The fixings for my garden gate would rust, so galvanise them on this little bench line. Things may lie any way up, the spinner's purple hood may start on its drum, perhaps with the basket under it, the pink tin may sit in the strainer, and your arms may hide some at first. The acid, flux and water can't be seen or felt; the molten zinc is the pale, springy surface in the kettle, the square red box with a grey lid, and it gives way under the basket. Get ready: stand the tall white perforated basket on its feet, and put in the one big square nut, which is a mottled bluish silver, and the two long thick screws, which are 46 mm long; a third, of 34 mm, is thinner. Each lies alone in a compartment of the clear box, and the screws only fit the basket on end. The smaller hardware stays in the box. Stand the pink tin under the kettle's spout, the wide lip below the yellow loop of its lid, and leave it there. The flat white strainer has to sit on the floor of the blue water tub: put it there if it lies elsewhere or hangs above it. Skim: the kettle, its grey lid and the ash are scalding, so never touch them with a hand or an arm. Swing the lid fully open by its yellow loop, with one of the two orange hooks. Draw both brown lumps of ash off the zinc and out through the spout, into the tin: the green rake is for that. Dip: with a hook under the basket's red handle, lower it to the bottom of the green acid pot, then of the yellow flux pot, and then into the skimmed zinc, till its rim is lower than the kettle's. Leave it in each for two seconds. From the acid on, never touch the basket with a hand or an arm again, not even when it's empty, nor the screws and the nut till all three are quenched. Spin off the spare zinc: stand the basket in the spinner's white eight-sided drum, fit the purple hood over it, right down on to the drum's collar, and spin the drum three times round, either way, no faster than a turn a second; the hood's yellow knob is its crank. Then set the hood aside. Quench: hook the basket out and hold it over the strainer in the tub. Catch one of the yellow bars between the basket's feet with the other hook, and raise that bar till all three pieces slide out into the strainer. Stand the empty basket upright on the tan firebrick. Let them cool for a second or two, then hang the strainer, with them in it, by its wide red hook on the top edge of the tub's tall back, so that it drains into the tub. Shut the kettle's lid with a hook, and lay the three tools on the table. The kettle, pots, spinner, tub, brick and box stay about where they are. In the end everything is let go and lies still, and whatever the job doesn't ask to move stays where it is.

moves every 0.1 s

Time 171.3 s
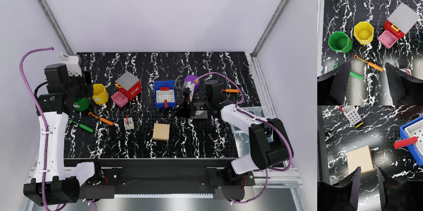C560 R518708365408537514526531592024 L422668374500558581600500500061

R548507497490510488495
R548503499491510488495
R545502498492509489500
R547502498492510488500
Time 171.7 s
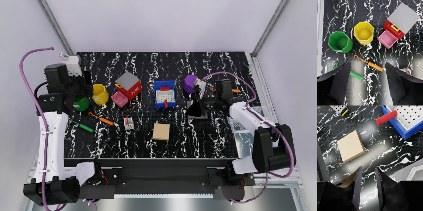C560 R534709367415549522542535584019 L422668374500558581600500500061

R548504497491510488500
R547504497491510488500
R548505498491510488500
R549507497490510488500
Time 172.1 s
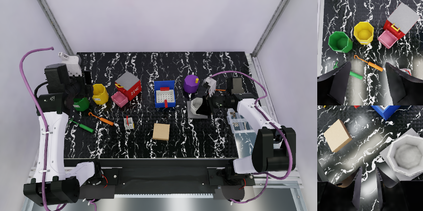C560 R547710369425559529556534575019 L422668374500558581600500500061

R546507496490510489500
R547508496489510489500
R547510496487511489500
R544510496487510490500
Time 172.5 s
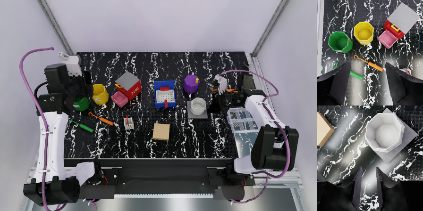C560 R561711371436568534569532565019 L422668374500558581600500500061

R546510496488511490500
R547509496488510490500
R546508496489510490500
R548508498489510490500
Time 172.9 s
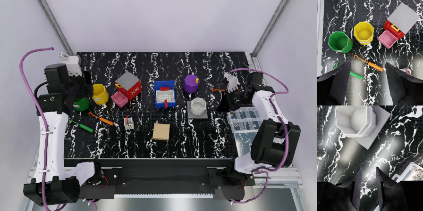C560 R573712373446576536578530554019 L422668374500558581600500500061

R548509497489510490500
R547509497489510490500
R548510497489510490500
R548510496489510490500
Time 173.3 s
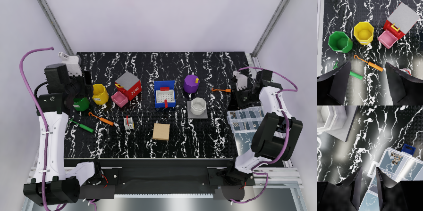C560 R588714375460584537588524541019 L422668374500558581600500500061

R547509496489510490500
R548509495488511490500
R548510494487512491500
R545509493487512492500
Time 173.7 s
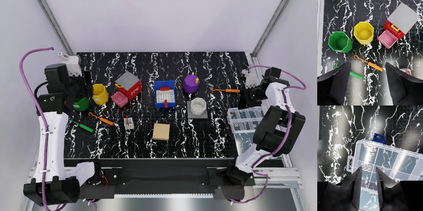C560 R601716377473589536594517531019 L422668374500558581600500500061

R546511492487513493500
R546511491487514493500
R539510491488512494500
R536510492489512495500
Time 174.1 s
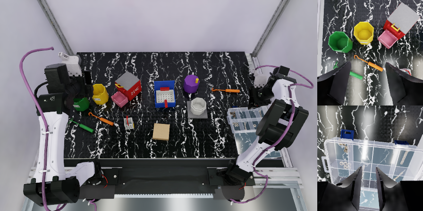C560 R616718378486594531598509516019 L422668374500558581600500500061

R533510493489511496500
R532511494490511497500
R531512493490510497500
R522510490491508499500
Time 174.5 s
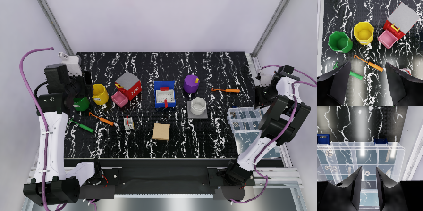C560 R625721379494596527600504507019 L422668374500558581600500500061

R518510490491507499500
R516508491492506499500
R516508491492506500500
R515509490493506500500
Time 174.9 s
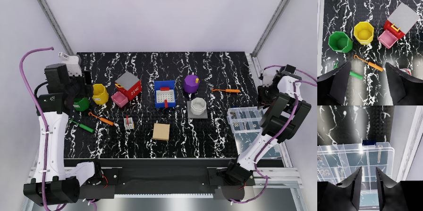C560 R629723380499597524600501503019 L422668374500558581600500500061

R513509490493505501500
R511508490494505501500
R511507492494504501500
R511507492494504501500
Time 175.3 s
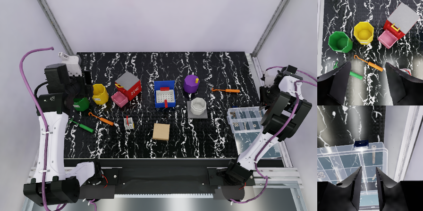C560 R632724380501598522600499500019 L422668374500558581600500500061

R510506492495504501500
R506505491495503501500
R503504491496502502500
R502504491496501502500
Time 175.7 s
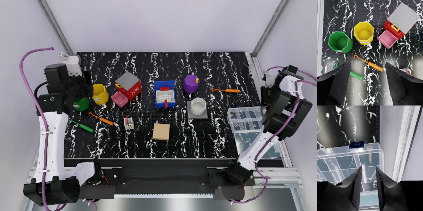C560 R634725380502598521600498498019 L422668374500558581600500500061

R501504492496501502500
R501504492496501502500
R501503492496501502500
R501503493497501502500
R500501495
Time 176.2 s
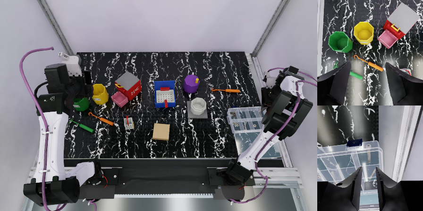C560 R635726378501598519600499497019 L422668374500558581600500500061

R499500497
hold
hold
hold
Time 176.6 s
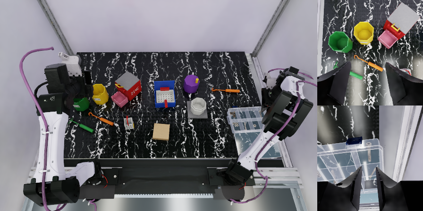C560 R634726378501598518600500496019 L422668374500558581600500500061

hold
R500505497501498499500
R501510493501497499500
R500517493
R500520494500498500500
R501517498
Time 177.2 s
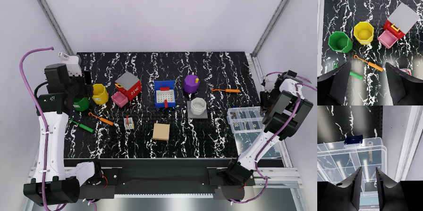C560 R634730375500599516600501497019 L422668374500558581600500500061

R502513502
R501515501
R500516500
R500517499
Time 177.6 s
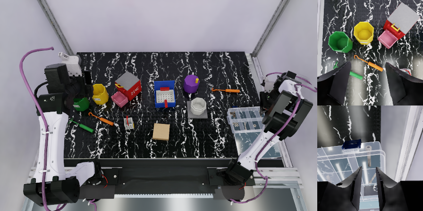C560 R635732376501598518600500497019 L422668374500558581600500500061

R500515499
R500510500
R500504502
R500503502
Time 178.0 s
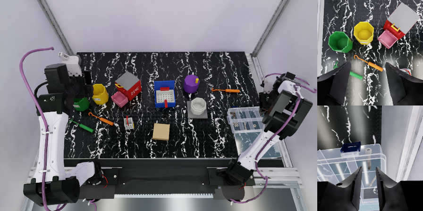C560 R635733376501599517600500497019 L422668374500558581600500500061

R501502502
R501502502
R501502502
R500501502
R501501502
R501501502
R500501502
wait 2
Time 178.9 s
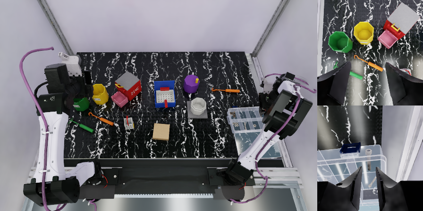C560 R635734376500599517600500498019 L422668374500558581600500500061

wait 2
R500503502
R500506502
R500507502
R499509501
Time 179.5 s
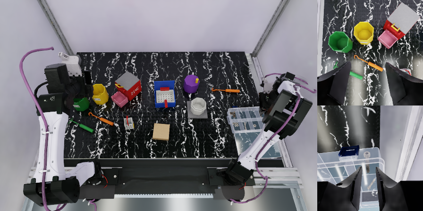C560 R635734377501598518600499498019 L422668374500558581600500500061

R498510500
R498507498
R497504497
R497503496
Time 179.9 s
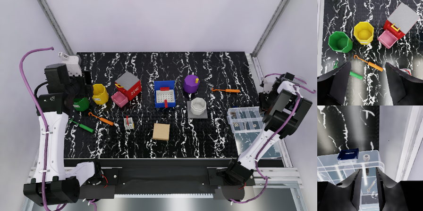C560 R636735378501598518600499498019 L422668374500558581600500500061

R496503497
R496503497
R496503497
R497503496
R497503496
R497503496
R497503497
R497502497
R498500498
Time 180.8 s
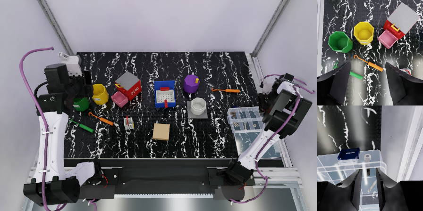C560 R635736377501598517600500498019 L422668374500558581600500500061

hold
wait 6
R500499501
R500500501
R500500501501500500481
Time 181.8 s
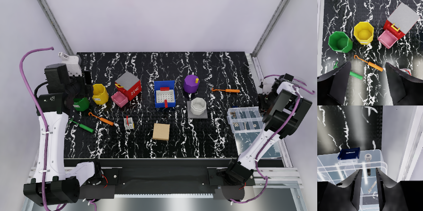C560 R635736377500599517600500498016 L422668374500558581600500500061

R500500500501500500481
R500500500501500500489
hold
hold
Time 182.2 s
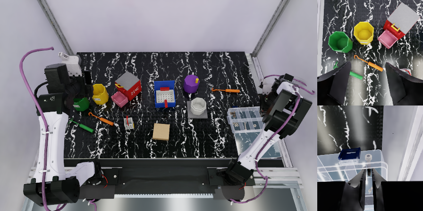C560 R635736377500598517600500498005 L422668374500558581600500500061

hold
hold
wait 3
R498485498499500501496
R496471495498500501496
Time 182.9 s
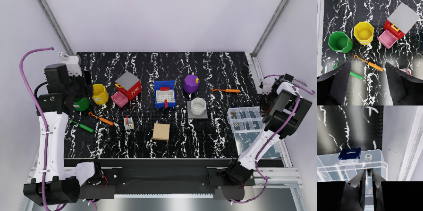C560 R634736376500599517600501498005 L422668374500558581600500500061

R497459497
R502447502501500499496
R489452505505497501496
R472464503507493506496
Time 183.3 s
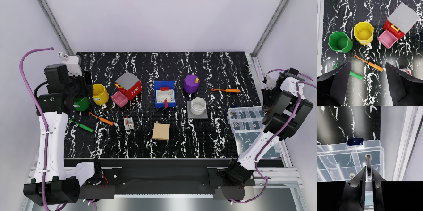C560 R634727378499598519600501499005 L422668374500558581600500500061

R469478498504493507496
R460486498505490509496
R456488499507489510496
R449488498509488511496
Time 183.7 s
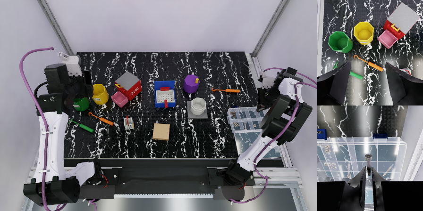C560 R623722376489596525599510507005 L422668374500558581600500500061

R448483501511487511496
R455482504512488509496
R456484505512488509496
R455487503512488509496
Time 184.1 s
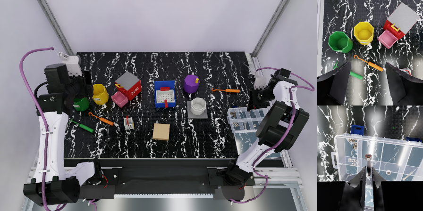C560 R609718375476592533597518518005 L422668374500558581600500500061

R454489502511488509496
R451487504512487510496
R451485506514487510496
R454486506514488509496
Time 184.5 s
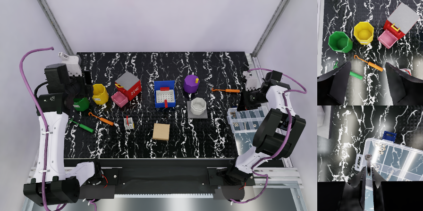C560 R597716374466586537593524529005 L422668374500558581600500500061

R453487505513488510496
R452486506513489510496
R453487507512489511496
R451487506512490512496
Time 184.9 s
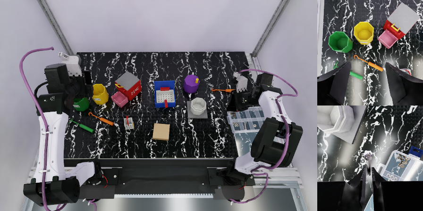C560 R584713373454579542586527543005 L422668374500558581600500500061

R450486505512490512496
R451486505512491512496
R450485506512491512496
R450485507513491513496
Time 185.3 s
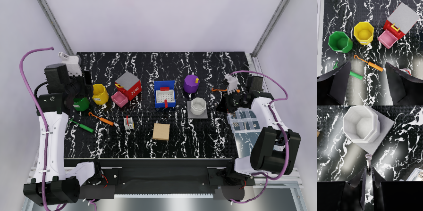C560 R568711373441568544577530556005 L422668374500558581600500500061

R452486507512492512496
R451485507512491512496
R451483509513491512496
R452483509514491512496
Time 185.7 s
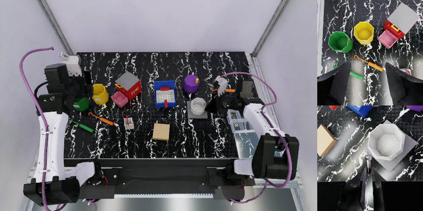C560 R554710372431558543568531567005 L422668374500558581600500500061

R451483508514491512496
R450482507514490513496
R452480508514491513496
R451480507515490513496
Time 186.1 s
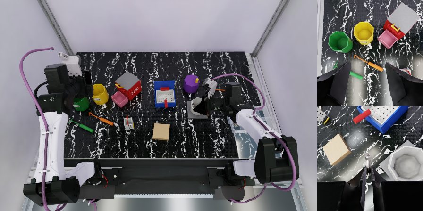C560 R540709371421546541557530576005 L422668374500558581600500500061

R451481506514490513496
R452482505514490513496
R452483504513490513496
R451486503513490513496
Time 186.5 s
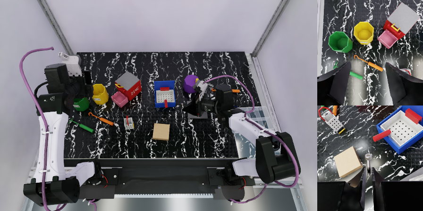C560 R528706370414535536546526585005 L422668374500558581600500500061

R453487503512490513496
R451487502513490513496
R451486502514490513496
R452486501514490513496
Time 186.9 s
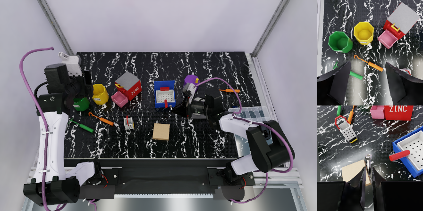C560 R514706368407523528533523592005 L422668374500558581600500500061

R452486501514490513496
R451485502515490513496
R451485502515491513496
R449483503515491514496
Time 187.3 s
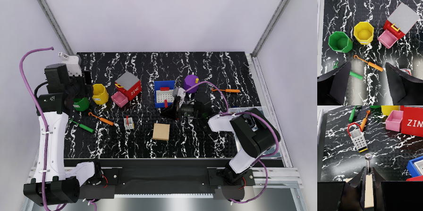C560 R500708364402513516518516597005 L422668374500558581600500500061

R447480506516491515496
R449479507515492515496
R449484504514491515496
R450488501512490514496
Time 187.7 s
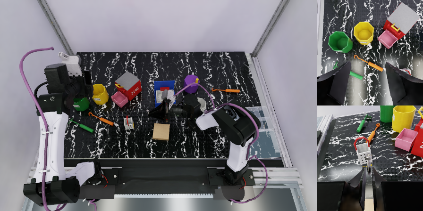C560 R485708363400502505506507600005 L422668374500558581600500500061

R453491499510490513496
R457495499508492511496
R463496500507493510496
R467497501505495508496
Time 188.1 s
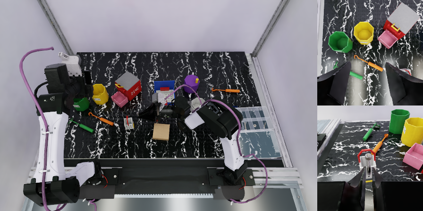C560 R474710362400494495495501600005 L422668374500558581600500500061

R471497502504496507496
R479496503503498505496
R483498504502500504496
R485501505501501503496
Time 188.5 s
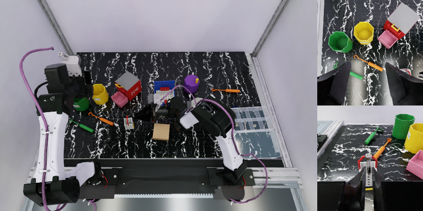C560 R469710361401492491491499600005 L422668374500558581600500500061

R485503506500502503496
R484505506499502503496
R485504507499503503496
R488503506499503502496
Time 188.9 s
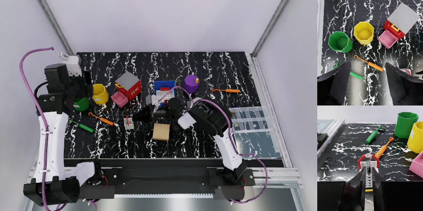C560 R467713360401493489489499599005 L422668374500558581600500500061

R492502506499503502496
R493500506499504502496
R493500507499504502496
R493500507499504502496
R493500507499504502496
R493500507499504502496
R493500507499504502496
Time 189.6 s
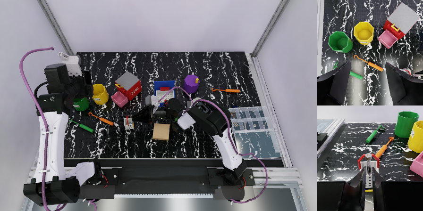C560 R467714360401493490490500599005 L422668374500558581600500500061

R494500507499503502496
R495498506
R497496504
R499496502
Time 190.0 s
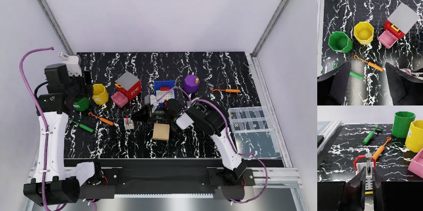C560 R466714362401491492492501600005 L422668374500558581600500500061

R500497500
hold
hold
hold
R499500500501506500496
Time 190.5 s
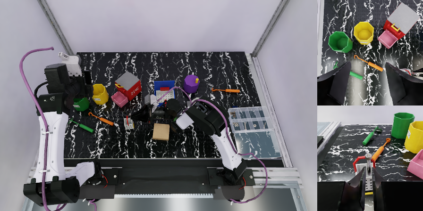C560 R465714362401491493493501600005 L422668374500558581600500500061

R499501500501513500496
R496503499501511500496
R497504497502507499496
R496498501503503500496
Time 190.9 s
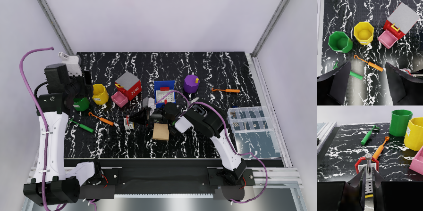C560 R463715360400492499499502600005 L422668374500558581600500500061

R497499502503502500496
R496500502504501500496
R496501502504501501496
R498503502503500500496
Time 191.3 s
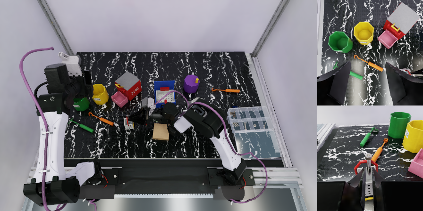C560 R462715361400491500500501600005 L422668374500558581600500500061

R500506502501500499496
R501506501
R501504501
R501503501
R501504501
R501504501
R501504501
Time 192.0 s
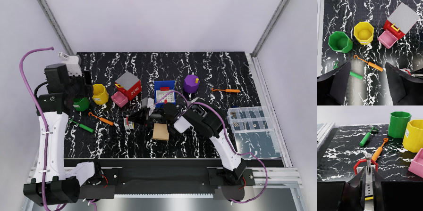C560 R462715361400491500500501600005 L422668374500558581600500500061

R501503501
R501503501
R501502501
hold
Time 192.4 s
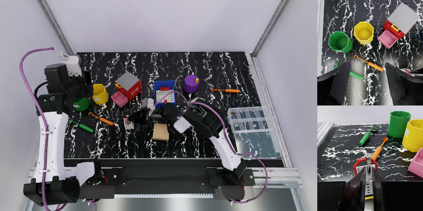C560 R462716361400491500500500600005 L422668374500558581600500500061

R500501500500500500514
R500501500500500500506
R500501500499500500505
hold
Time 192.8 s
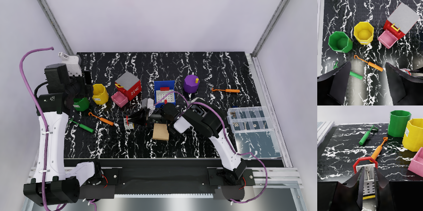C560 R462716361400491500500500600011 L422668374500558581600500500061

hold
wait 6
R509498500
R518497501
R526497500498500498500
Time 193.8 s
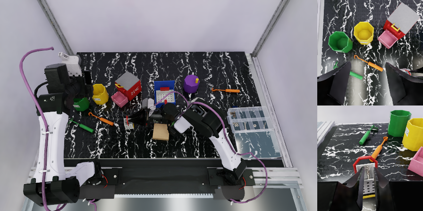C560 R463716361400491500500500600011 L422668374500558581600500500061

R533496500495500496500
R537483498493501494500
R539474496491502492500
R543474495488505489500
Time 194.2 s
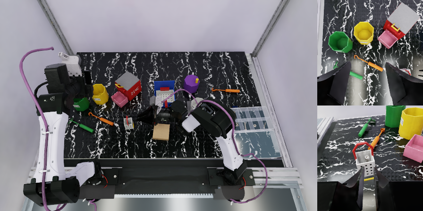C560 R474714362400497504504506600011 L422668374500558581600500500061

R547479496486509487500
R538495496487508488500
R540509494485509486500
R543517493483510484500
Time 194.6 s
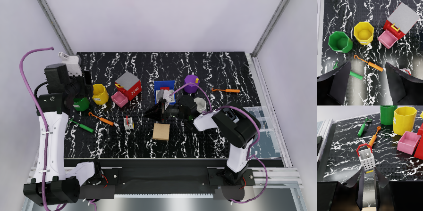C560 R484707362401506510511514598011 L422668374500558581600500500061

R541519493484510485500
R545511494486511486500
R546509493487511486500
R543514491486510486500
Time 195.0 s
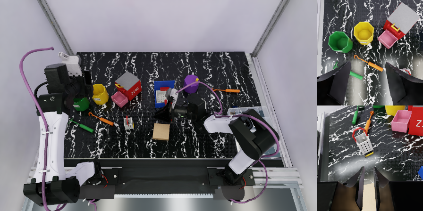C560 R496707361404518519523524594011 L422668374500558581600500500061

R547515490486510485500
R549517489485510484500
R544520488486509485500
R547518488485510485500
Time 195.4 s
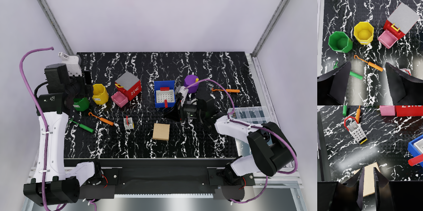C560 R507706361408529527535530589011 L422668374500558581600500500061

R549518486485510484500
R543517487486508486500
R545512489487508486500
R545508489488508486500
